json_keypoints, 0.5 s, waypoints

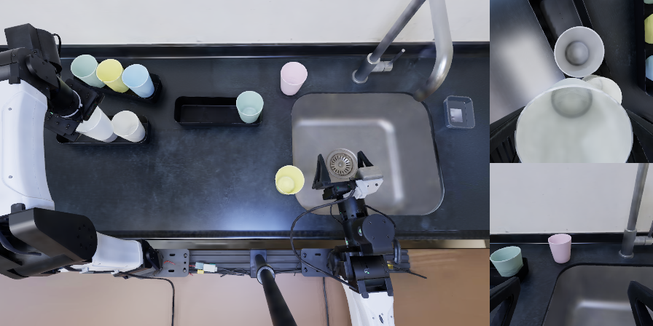R 248 -224 168, 99 11 -9, 10 -99 -7, 94. L 339 370 195, 13 21 -97, 90 -43 2, 74. Camera 91 -3 763, 24 0 -97, 0 -100 -1
{"right": {"points": [129.0, -236.9, 178.8, 241.9, -166.9, 172.1, 253.8, -280.4, 163.8]}, "left": {"points": [324.0, 345.0, 310.9, 381.5, 349.8, 195.7, 296.7, 390.3, 193.4]}}

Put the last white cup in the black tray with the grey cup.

{"right": {"points": [129.0, -236.9, 178.8, 241.9, -167.0, 172.3, 253.7, -280.4, 164.0]}, "left": {"points": [347.0, 472.6, 309.5, 406.3, 477.2, 196.1, 325.8, 515.5, 190.8]}}
